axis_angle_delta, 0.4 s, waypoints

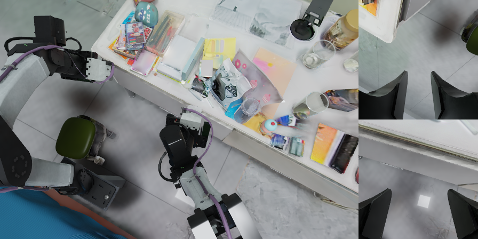R 326 55 247, 81 21 -55, 26 -96 2, 86. L 315 450 349, 39 4 -92, -87 -31 -38, 36. Camera 153 -3 1028, 22 12 -97, 47 -88 0

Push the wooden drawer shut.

done
